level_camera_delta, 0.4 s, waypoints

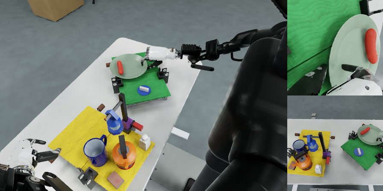R 2 669 757, -64 76 -10, -76 -64 8, 24, tips -17 120 199, -18 163 215, -29 117 165, -49 121 160, -70 124 156. L -270 515 239, 29 70 65, -92 1 39, 47, tips 19 97 206, 20 173 209, 30 114 157, 51 119 153, 72 124 149. Camera 697, 0 77 64, 100 0 0

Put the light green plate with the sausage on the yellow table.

R501502498499500500498t500500500i500500500 L490500496500500500507t500501500r500500500
